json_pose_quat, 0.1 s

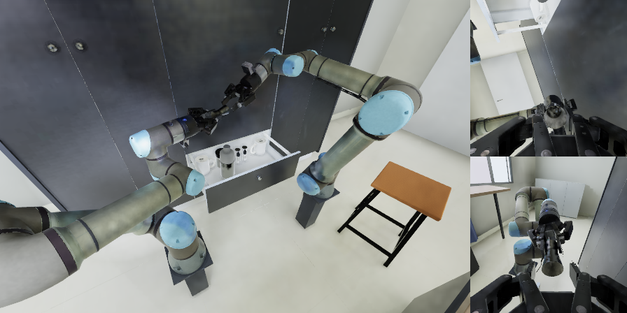R 258 50 497, -22 86 -47, 95 29 8, 57. L 238 119 481, 31 -95 -2, 90 29 33, 33. Camera -400 377 821, 68 -37 -63, -48 -88 0
{"right": {"position": [0.258, 0.050, 0.497], "rotation": [0.394, -0.495, -0.699, -0.333], "gripper": 0.057}, "left": {"position": [0.238, 0.119, 0.481], "rotation": [0.628, 0.509, 0.499, -0.313], "gripper": 0.033}}

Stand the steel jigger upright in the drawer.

{"right": {"position": [0.257, 0.056, 0.493], "rotation": [0.396, -0.496, -0.698, -0.332], "gripper": 0.058}, "left": {"gripper": 0.000}}
